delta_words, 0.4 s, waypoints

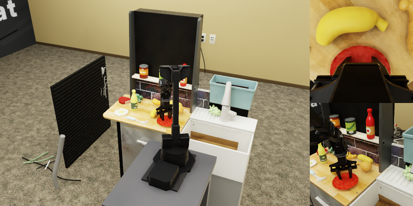R 53 758 1200, 0 100 3, 92 -1 39, 31. Camera 776, 0 49 87, 100 0 0

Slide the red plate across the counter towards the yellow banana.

R left 7 down 3 away 5 tipnear 1 close 1
